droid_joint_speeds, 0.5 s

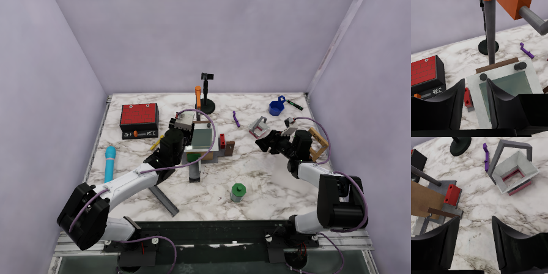R joints -4 83 32 29 -31 17, 381 -235 118, 83 45 -33, 28 -84 -46, 52. L joints -39 78 46 24 -28 3, 379 106 238, 98 -18 -12, -20 -97 -12, 33. Camera -158 45 954, 56 -2 -83, -2 -100 2

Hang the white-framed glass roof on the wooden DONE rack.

[0.03, 0.25, 0.33, -0.20, -0.43, 0.10, 0.57, -0.01, 0.00, 0.00, 0.01, 0.01, 0.00, 0.62]
